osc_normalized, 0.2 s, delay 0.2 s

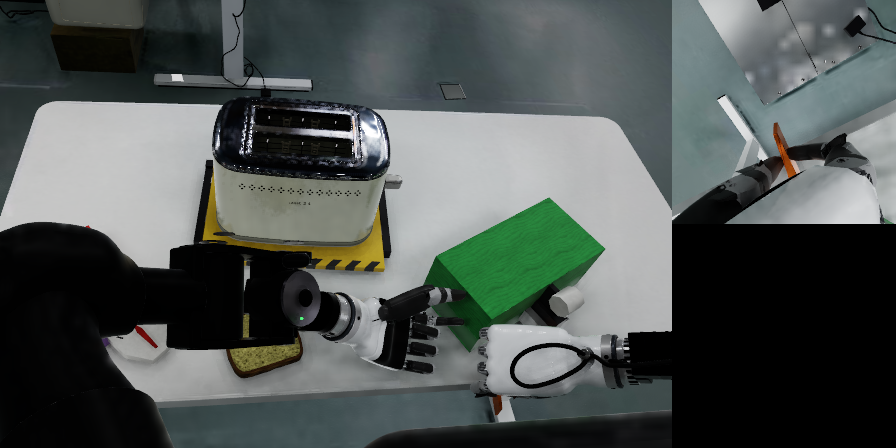R 241 -120 27, 0 0 -100, 49 87 -1, 2, tips 14 139 179, 21 164 203, 3 129 154, -17 138 147, -37 148 142. L 324 -69 100, 11 -97 20, -10 -22 -97, 45, tips -27 98 198, -31 176 207, -4 124 152, 14 136 145, 32 148 139. Camera -3 196 690, 62 -16 -77, -11 -99 12

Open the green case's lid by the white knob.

[0.000, 0.000, 0.000, 0.000, 0.000, 0.000, 1.00, 0.000, 0.000, 0.000, 0.000, 0.000, 0.000, 0.000, 0.000, 0.000, 0.000, 0.000, 0.000, 0.000, 0.000, 0.000, -0.002, 0.001, -0.003, 0.006, -0.002, -0.001, -0.04, 0.000, 0.000, 0.000, 0.000, 0.000, 0.000, 0.000, 0.000, 0.000, 0.000, 0.000, 0.000, 0.000, 0.000, 0.000]
